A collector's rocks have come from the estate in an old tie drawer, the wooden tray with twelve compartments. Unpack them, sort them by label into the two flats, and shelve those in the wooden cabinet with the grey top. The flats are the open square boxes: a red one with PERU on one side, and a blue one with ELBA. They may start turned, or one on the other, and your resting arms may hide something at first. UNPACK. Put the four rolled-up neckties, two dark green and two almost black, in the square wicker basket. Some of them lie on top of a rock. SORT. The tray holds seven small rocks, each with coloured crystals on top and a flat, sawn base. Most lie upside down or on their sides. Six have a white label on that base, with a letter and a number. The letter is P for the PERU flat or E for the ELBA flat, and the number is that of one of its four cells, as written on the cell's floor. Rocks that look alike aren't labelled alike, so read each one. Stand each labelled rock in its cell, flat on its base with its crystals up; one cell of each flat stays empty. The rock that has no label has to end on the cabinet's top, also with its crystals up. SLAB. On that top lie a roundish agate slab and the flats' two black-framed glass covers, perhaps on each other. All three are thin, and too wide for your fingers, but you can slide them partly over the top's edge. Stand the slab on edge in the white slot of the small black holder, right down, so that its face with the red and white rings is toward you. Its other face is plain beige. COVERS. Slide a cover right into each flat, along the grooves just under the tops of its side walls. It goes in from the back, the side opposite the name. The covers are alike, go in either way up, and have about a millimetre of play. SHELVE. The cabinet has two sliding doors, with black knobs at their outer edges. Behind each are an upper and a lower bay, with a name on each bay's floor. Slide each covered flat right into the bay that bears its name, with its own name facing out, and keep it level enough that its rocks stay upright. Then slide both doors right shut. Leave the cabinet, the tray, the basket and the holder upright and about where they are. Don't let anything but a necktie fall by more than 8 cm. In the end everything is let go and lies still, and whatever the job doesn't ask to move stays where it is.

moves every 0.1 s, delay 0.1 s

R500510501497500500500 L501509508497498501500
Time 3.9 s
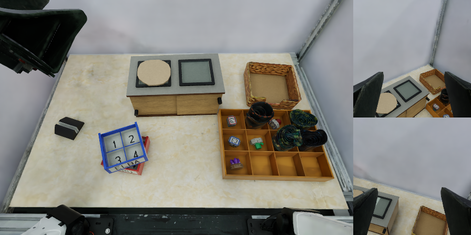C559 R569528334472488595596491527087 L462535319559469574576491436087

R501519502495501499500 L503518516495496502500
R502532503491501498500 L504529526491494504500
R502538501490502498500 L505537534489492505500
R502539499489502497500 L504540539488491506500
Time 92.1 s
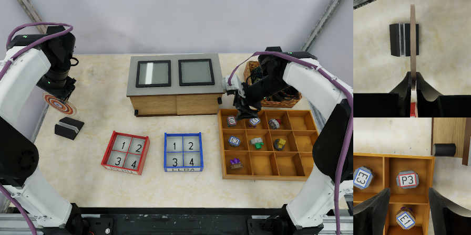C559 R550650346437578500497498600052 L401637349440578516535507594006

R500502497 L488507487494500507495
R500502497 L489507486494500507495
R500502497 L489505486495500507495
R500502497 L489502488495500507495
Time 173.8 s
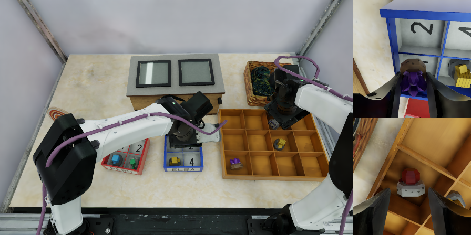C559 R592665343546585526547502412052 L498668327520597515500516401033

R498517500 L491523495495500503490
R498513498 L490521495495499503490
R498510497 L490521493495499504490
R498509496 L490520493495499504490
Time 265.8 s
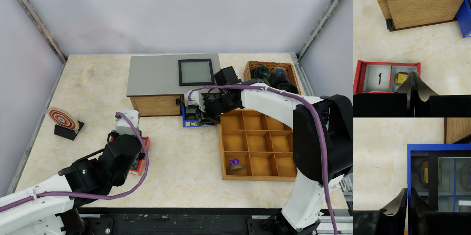C559 R517664343427569500497497600004 L466646323514541590599500484000

R500499497495501500509
R504501490492501499500
R509498484490501498500
R512492482489501498500
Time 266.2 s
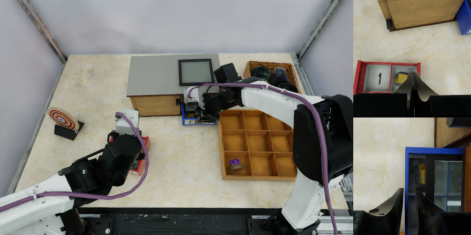C559 R517661346426568502496493600014 L466646323514541590599500484000

R516482478489501498500
R519473474490501498500
R518470472491501498500 L500499500501500499500
R515471470491501498500 L500498501
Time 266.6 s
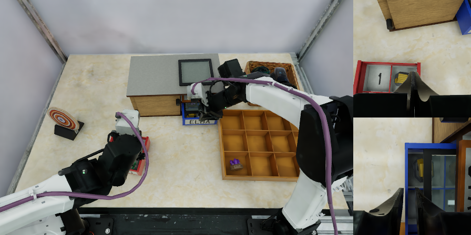C559 R520654346426568503497492600014 L466646323514541590599500484000

R515477469489501499500 L508501504502498499500
R517484468486502500500 L517503507503497498500
R521481468484503502500 L529508511504496498500
R523474469485504503500 L536505515505494497500
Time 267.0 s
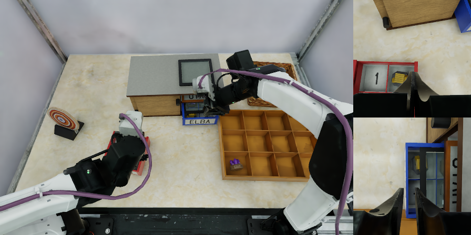C559 R524646345425566505498490599014 L469651323514544589598503483000

R522467469486504505500 L540500519507492495500
R518463470486504506500 L545491524510491492500
R514462471485504507500 L546490525510490491500
R510463473483504508500 L545495523509490492500
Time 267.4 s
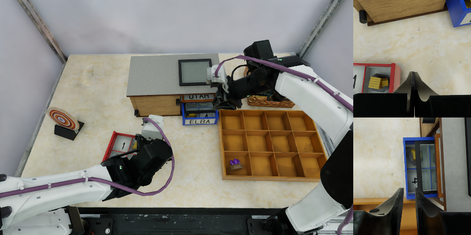C559 R530633345422561510503488599014 L481659325511544589599506485000

R506478472482503506500 L532491518508492493500
R502481474481504506540 L532492518508492493500
R499481478481504507540 L533493518508492494500
R498475483481506508540 L542498520508491495500
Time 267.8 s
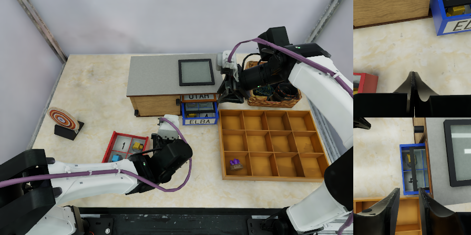C559 R531624346418556511506489599052 L491662329508541591599504490000

R499483483482505507535 L532496516507493496500
R493494490480505507530 L530497515507493496500
R487503496478505507516 L530496516507492496500
R482503505478506508500 L540499519507492496500
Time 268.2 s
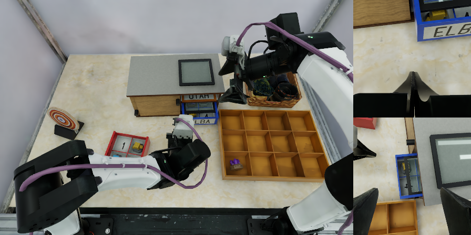C559 R530614349415550515510489599086 L501666332505539592600504493000

R484507502479505507500 L531498514506493497500
R480508507480505508500 L525499513505493498500
R476506512481505509500 L522499515505493499500
R473503516483505509500 L526499518505493498500
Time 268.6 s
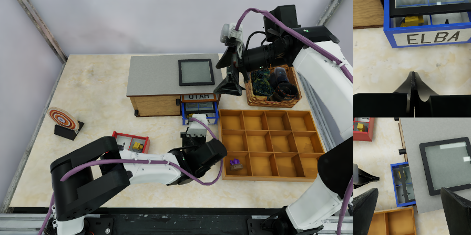C559 R528612356412545517516494599086 L512669336503536593600501496000

R471505521483505510500 L520498520504495499500
R471508524483505510500 L511496521503496499500
R476509519484504509500 L504491520503496499500
R477515522484504508500 L502489523503497500500
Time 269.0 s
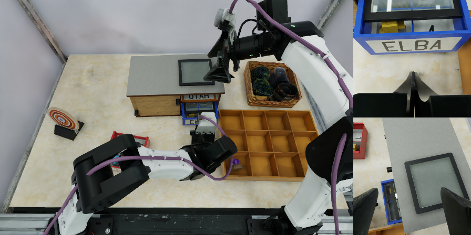C559 R521610366409537521521497598086 L518671339503535594600499497000

R477520523484504507500 L499489528503497500500
R476522529485503507500 L498488530503497501500
R475526531484503507500 L499487529502498500500
R478529528484503506500 L502486527
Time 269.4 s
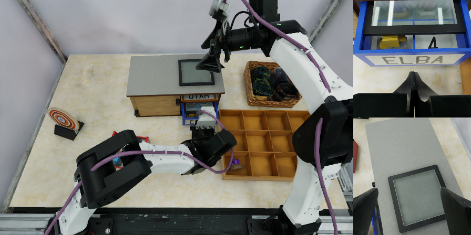C559 R516612380408530524525501597086 L517670345500534594600500500000

R481529524483503506500 L503485526
R485529516484502504500 L503486528
R487528511485501502500 L501486532
R490529507485500501500 L498487537
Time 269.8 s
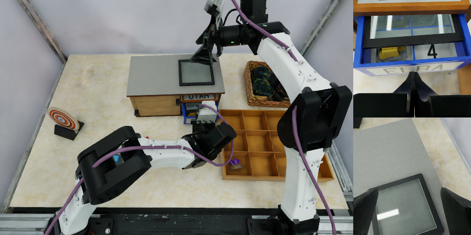C559 R514616388407527525527504596086 L519669349502535594600499499000

R492531506485499500500 L497488540
R493532502485499500500 L496489539
R494533498484499499500 L496490537503499500500
R495532492483500499500 L497489534503499500500
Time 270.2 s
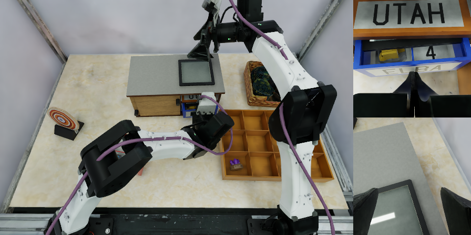C559 R513617393407525525526502596086 L518669357501535594600500499000

R495527490483500499500 L497489532503499500500
R495526488484500499500 L498488529503498499500
R495525488484500499500 L496488527503498499500
R495526488484500499500 L496488523503498499500
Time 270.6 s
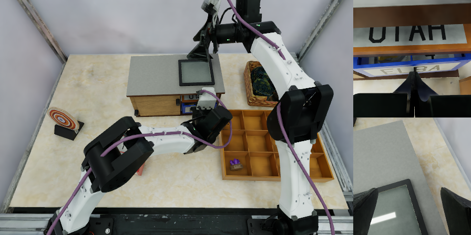C559 R513618393407525525526502596086 L519669361501535594600501498000

R495526488484500499500 L496489520503498499500
R497525489484500499500 L496489518503497499500
R497524490486500499500 L496489518503497499500
R498520492489499499500 L495489511503497499500
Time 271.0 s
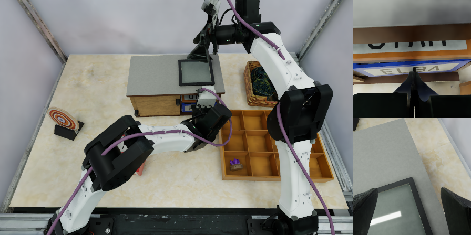C559 R513621392407527524527510596086 L519669362501535594600501498000

R498512494494499499500 L494489504503496499500
R498503497 L495490495503497499500
R498496499 L495490488503497499500
R499494501503500500500 L495490484503497499500
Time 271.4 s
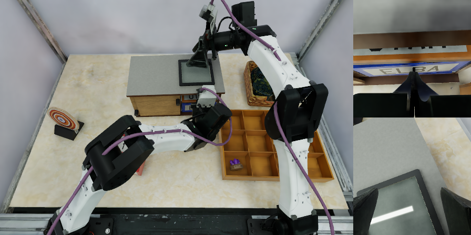C559 R512626390407530521527518595086 L518669362501535594600502499000

R500493501503500500500 L495488482503497499500
R500493502503500500500 L500481483504497497500
R501493502503500500500 L502477487504497496500
R500494502503500500500 L501477489504497496500
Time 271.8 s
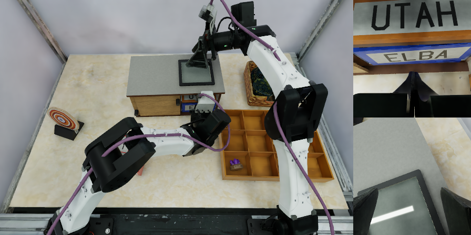C559 R512626390407530521527518595086 L517671358500536593600503499000

R500494502503500500500 L499480490504497497500
R501495501 L498483488503497497500
R501495501 L498484486503498498500
R500496501 L499483487503498497500
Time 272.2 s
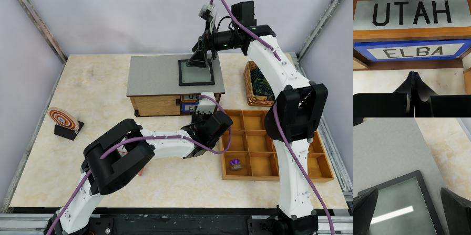C559 R512625390407530521527518595086 L517671356500535594600502499000

R501496501 L499482490503498498500
R500496501 L499481494503498497500
R500496501 L498482496503497498500
R500496501 L498482496503497498500
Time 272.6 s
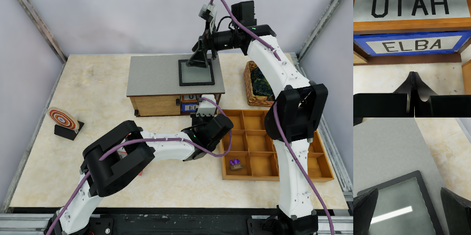C559 R512625390407530521527517595086 L518671355500535594600502499000

R501497501 L498482496503498498500
R500498500 L498484496503498498500
L498490497
L498498498
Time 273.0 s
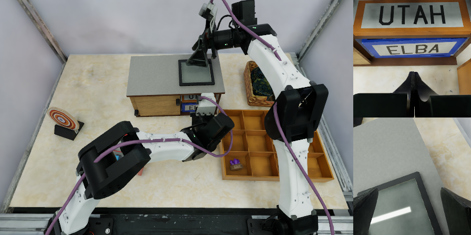C559 R512624391407530521526516595086 L518665354500532595600499501000

L498504499
L498506499
L499505499
L500505500
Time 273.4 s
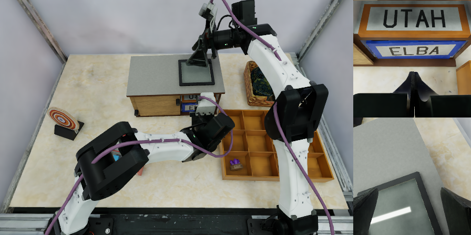C559 R512624391407530521526516595086 L517665354499532595600499502000

L500504500
L500504500
L500504500
L500504500
L500504500
L499503503
L498502507500501500500
L493501513501501500500
L491501518502501499500
L488501523503501500500
L487499526
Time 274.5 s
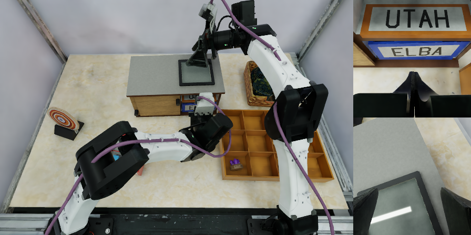C559 R512625390407530521526516595086 L515666356498531595600499502000

L491497523503501499500
L495498519
L498498516502501499500
L499498516
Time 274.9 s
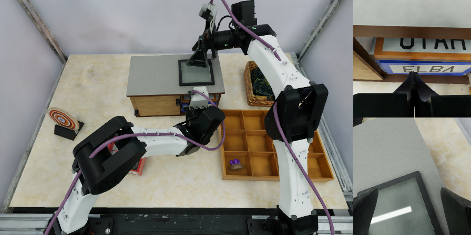C559 R512625390407530521526516595086 L512664361497528596600498504000

L499498517501501499500
R500499501 L499496519502500498500
R500501501501500501500 L500494519502500498500
R499503502 L500493520502500497500
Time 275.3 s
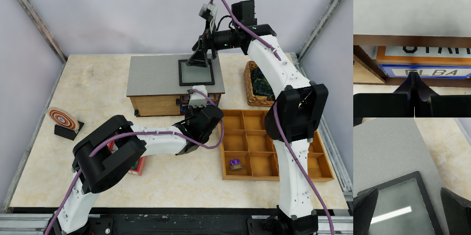C559 R512625390407530521527516595086 L511665362496528596600499504000

R498508502 L500493520502500497500
R497511502 L501492518502500497500
R497515501 L501493517502500497500
R497516500 L502493516502500497500
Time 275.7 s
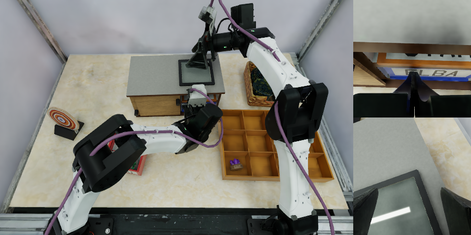C559 R512629390407530521526516595086 L511665363496528596600499505000

R498513500 L501493516502500497500
R499509501 L501493514502500497500
R500505501 L503495510502501497500
R500507500 L504496505502501497500
